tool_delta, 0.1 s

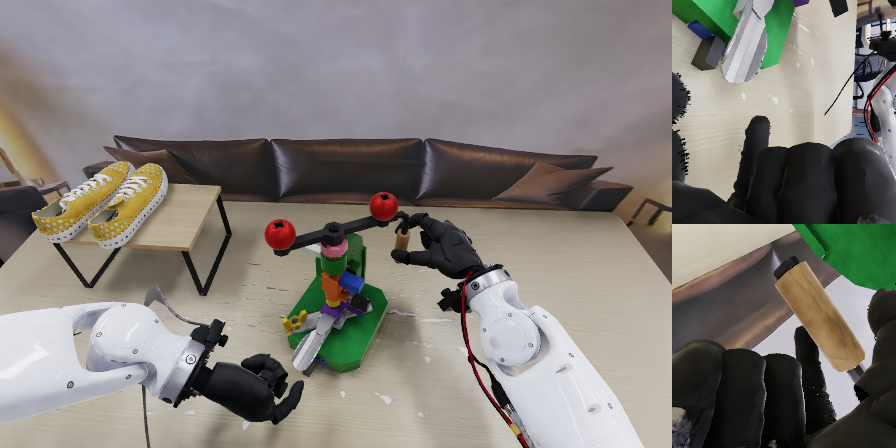R 114 488 460, -96 18 24, -24 -1 -97, 42, tips -51 -117 198, -29 -168 200, -42 -128 96, -29 -131 86, -8 -124 83. L -95 584 264, 30 75 59, 89 0 -45, 52, tips -31 119 204, -19 179 192, -28 134 93, -16 135 89, 2 128 78. Camera 686, -1 69 73, 100 1 0

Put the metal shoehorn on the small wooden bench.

R495499469501499499503t500500500i500500500r500500500 L525509522499502501503t501500500i500499500m500500500r500500500
